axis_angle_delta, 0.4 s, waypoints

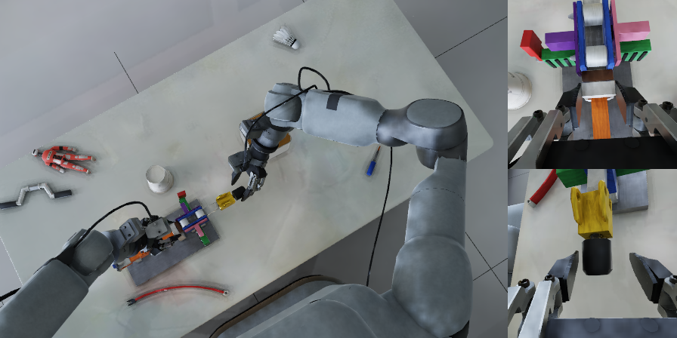R 389 -87 102, -27 56 -78, 96 6 -29, 57. L 375 110 110, 2 -50 -86, -100 -4 0, 34. Camera 143 0 1365, 21 -12 -97, -48 -88 0

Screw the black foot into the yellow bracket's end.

right position: -0.7 0.3 0.3; rotation: 0.07 -0.99 -0.09 16.4; gripper: 5.8
left position: 0.0 0.0 0.0; gripper: 0.0
